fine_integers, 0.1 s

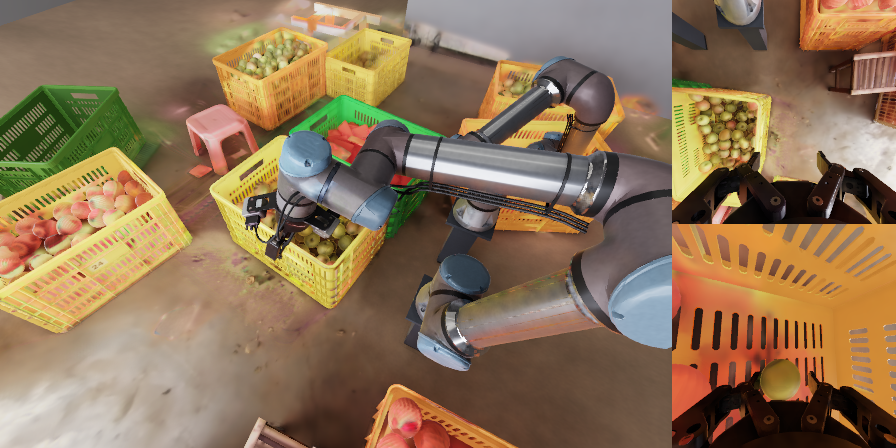R -287 -733 45, -26 32 -91, -38 83 40, 75. L 398 361 591, 26 0 -97, 0 100 0, 87. Camera 106 658 1191, 29 -53 -80, -88 -48 0
-28670,-73336,4534,6460,-28244,-5600,7514,39778,36145,59103,-21,28812,44,8743

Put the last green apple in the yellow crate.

-28458,-73233,7422,6454,-28228,-5612,7497,39780,36141,59095,-13,28807,34,8756
